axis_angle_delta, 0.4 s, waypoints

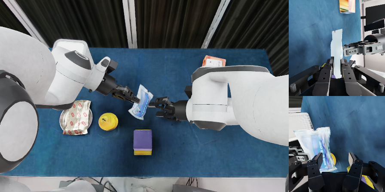R 359 -11 93, 14 79 -60, -30 -54 -78, 54. L 380 75 123, -21 -82 -53, -17 -50 85, 12. Camera 112 12 865, 36 3 -93, 9 -100 0

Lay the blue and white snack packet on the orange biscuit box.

right position: -0.6 -3.5 3.3; rotation: 0.89 -0.38 0.26 16.2; gripper: 6.4
left position: -1.2 -3.0 2.8; rotation: -0.93 0.22 0.30 16.4; gripper: 0.0
